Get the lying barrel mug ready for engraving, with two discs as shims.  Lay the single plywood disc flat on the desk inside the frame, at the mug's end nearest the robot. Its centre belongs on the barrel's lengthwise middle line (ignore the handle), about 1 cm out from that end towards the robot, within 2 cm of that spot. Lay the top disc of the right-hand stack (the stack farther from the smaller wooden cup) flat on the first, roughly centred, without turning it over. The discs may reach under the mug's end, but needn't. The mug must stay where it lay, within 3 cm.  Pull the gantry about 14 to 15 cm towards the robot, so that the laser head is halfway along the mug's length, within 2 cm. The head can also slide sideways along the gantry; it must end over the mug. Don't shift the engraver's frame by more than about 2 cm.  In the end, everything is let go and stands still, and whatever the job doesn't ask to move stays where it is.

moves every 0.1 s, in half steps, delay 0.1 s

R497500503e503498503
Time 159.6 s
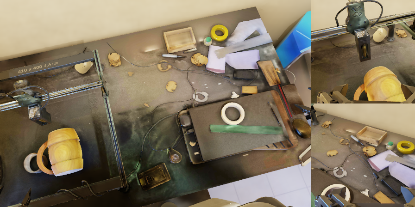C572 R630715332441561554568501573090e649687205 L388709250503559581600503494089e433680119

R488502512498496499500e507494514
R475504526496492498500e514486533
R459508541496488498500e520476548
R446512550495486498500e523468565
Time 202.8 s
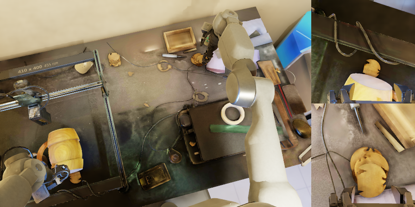C572 R559782404493600503537500593061e569669317 L410741258500600501416500445067e418590211

R496512500
R496514498
R496512498
R494506499
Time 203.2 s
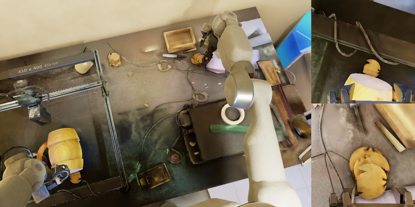C572 R559785404493600503537500593061e568672317 L410741258500600501416500445067e418590211

R494502499
R494500499
R494500499
R496500500
R496500500
R496500498
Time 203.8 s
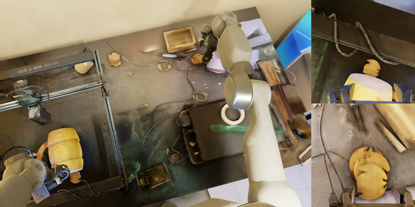C572 R559785405493600503537500593061e568673317 L410741258500600501416500445067e418590211

R495500498
R495500498
R495498502
R497498503
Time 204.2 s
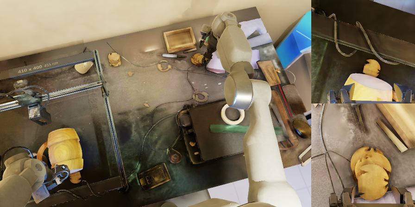C572 R559785404493600503537500593061e568673317 L410741258500600501416500445067e418590211

hold
R496502498
R495502498
R495500498
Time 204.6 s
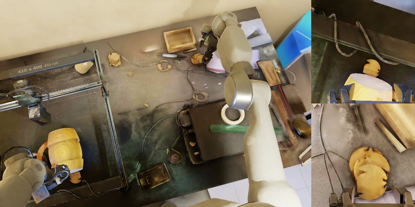C572 R559785404493600503537500593061e568673316 L410741258500600501416500445067e418590211

R496498500
R495498502
R497498501
hold
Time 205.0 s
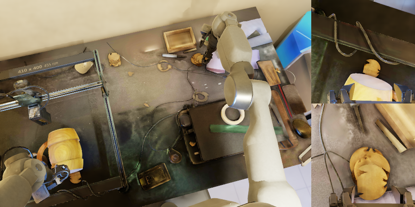C572 R559785404493600503537500593061e568673317 L410741258500600501416500445067e418590211

R496500498
R496500500
R496498500
R496498500
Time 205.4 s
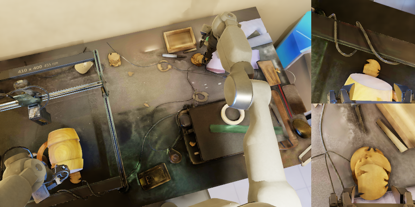C572 R559785404493600503537500593061e568673317 L410741258500600501416500445067e418590211

R495498502
R497498503
hold
R496502498
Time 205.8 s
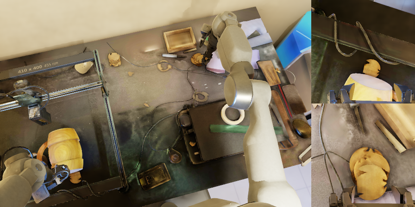C572 R559785405493600503537500593061e568673317 L410741258500600501416500445067e418590211

R496502498
R496500498
R496500498499500502494
R496500500499500502494
R497500503502500501488
